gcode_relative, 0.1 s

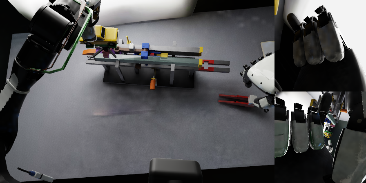R 348 -218 190, -24 56 -79, -90 -43 -2, 33, tips 48 103 70, 50 45 75, 23 76 8, 36 74 -7, 49 74 -22. L 484 228 303, -3 -35 -94, 100 -1 -2, 49, tips 26 -117 65, 26 -43 69, 13 -81 2, 28 -79 -10, 44 -78 -23. Camera 142 22 852, 28 12 -95, 7 -99 -11

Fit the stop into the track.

T1 G91 G1 X0.8 Y-9.4 Z-6.1 A-1.1 B0.7 C-3.3 S41.5
T2 G91 G1 X0.0 Y0.0 Z0.0 A0.0 B0.0 C0.0 S54.6
